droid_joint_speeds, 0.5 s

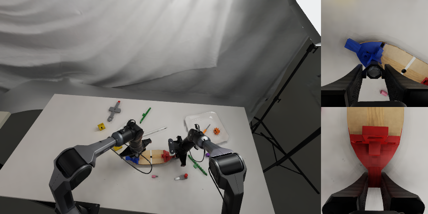R joints 18 117 -69 30 47 -103, 328 -106 23, -6 36 -93, 99 17 0, 18. L joints -35 110 -77 1 64 -75, 290 95 86, 0 3 -100, 61 -79 -3, 35. Camera -70 -37 919, 64 3 -77, 9 -100 3

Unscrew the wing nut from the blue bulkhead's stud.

[0.00, 0.00, 0.00, 0.00, 0.00, 0.00, 0.97, -0.01, -0.01, -0.02, 0.03, 0.04, -0.83, 0.37]
